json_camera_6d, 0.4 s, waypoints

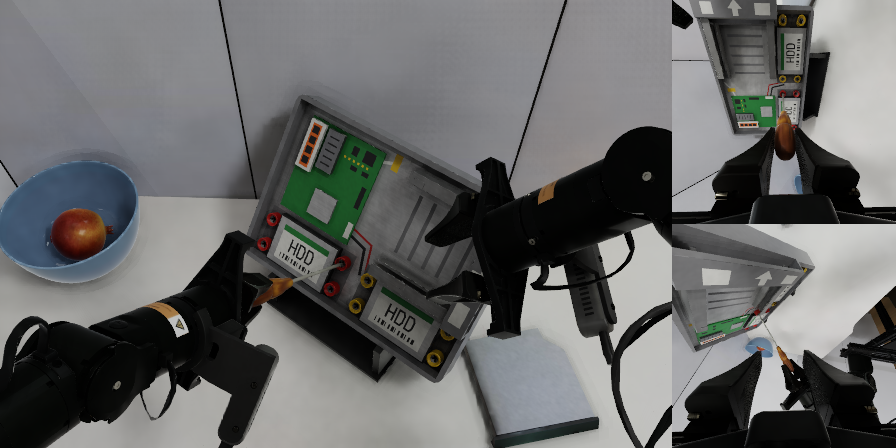R 103 42 589, -56 33 76, -4 90 -43, 52. L -84 73 628, 42 -15 89, -38 87 32, 24. Camera 774, -2 -61 -79
{"right": {"position": [0.103, 0.042, 0.589], "rotation": [0.829, 0.273, 0.489, -0.044, 0.902, -0.429], "gripper": 0.052}, "left": {"position": [-0.084, 0.073, 0.628], "rotation": [0.824, 0.474, -0.311, -0.378, 0.868, 0.321], "gripper": 0.024}}

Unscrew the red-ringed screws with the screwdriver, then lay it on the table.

{"right": {"position": [0.103, 0.042, 0.589], "rotation": [0.829, 0.273, 0.489, -0.043, 0.902, -0.430], "gripper": 0.052}, "left": {"position": [-0.083, 0.073, 0.631], "rotation": [0.825, 0.473, -0.310, -0.377, 0.868, 0.322], "gripper": 0.000}}
